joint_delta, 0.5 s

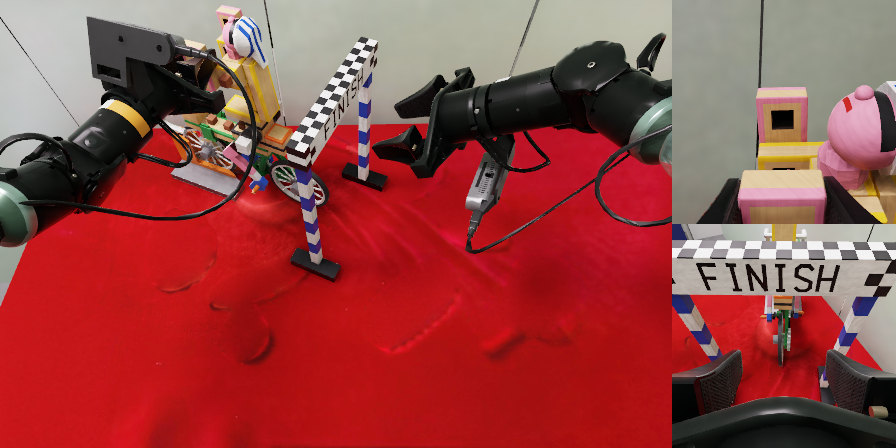R joints 14 104 -80 58 48 95, 423 -66 248, 35 74 -57, 90 -43 0, 67. L joints -7 98 -60 31 -31 -27, 499 181 309, 90 -41 -17, -41 -91 4, 32. Camera 13 -3 693, 52 3 -85, -1 -100 -4

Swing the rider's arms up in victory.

R500500500500500500501 L486491509487497538498
